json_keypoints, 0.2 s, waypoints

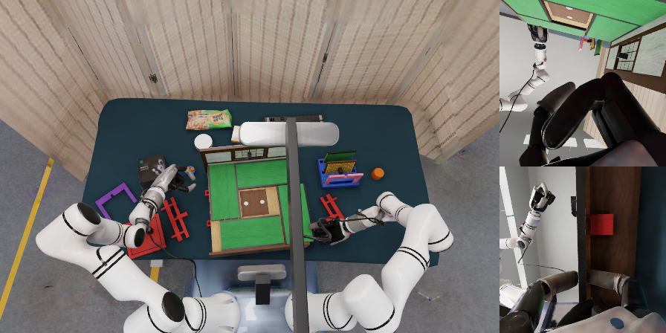R 274 -192 68, 5 100 0, -2 0 -100, 7, tips 14 97 111, 5 111 147, -8 77 94, -25 82 77, -43 75 77. L 408 211 210, 9 -96 -28, 96 16 -21, 18, tips 17 96 113, 44 113 140, 34 76 79, 51 74 70, 61 80 51. Camera 15 45 1238, 40 -2 -92, -3 -100 1
{"right": {"points": [267.8, -312.1, 67.5, 274.0, -192.3, 81.2, 273.5, -192.3, 53.9], "thumb": [14.4, 97.2, 110.9], "index": [4.5, 110.8, 146.7], "middle": [-8.0, 77.4, 94.1], "ring": [-24.7, 81.5, 77.5], "little": [-43.2, 75.5, 77.2]}, "left": {"points": [397.1, 325.5, 243.5, 426.9, 213.8, 206.3, 390.1, 207.8, 214.4], "thumb": [17.3, 96.3, 113.5], "index": [44.0, 113.4, 140.0], "middle": [34.3, 75.6, 78.9], "ring": [51.0, 74.4, 69.8], "little": [60.8, 80.4, 51.0]}}

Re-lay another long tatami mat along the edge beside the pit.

{"right": {"points": [267.6, -313.1, 66.3, 274.1, -193.3, 98.4, 272.9, -193.2, 34.2], "thumb": [13.6, 93.4, 121.7], "index": [4.4, 124.6, 151.1], "little": [-43.1, 75.5, 77.1]}, "left": {"points": [397.0, 325.6, 243.3, 430.0, 214.4, 205.4, 386.7, 207.3, 215.0], "thumb": [17.0, 96.5, 112.8], "middle": [34.3, 75.6, 78.8]}}
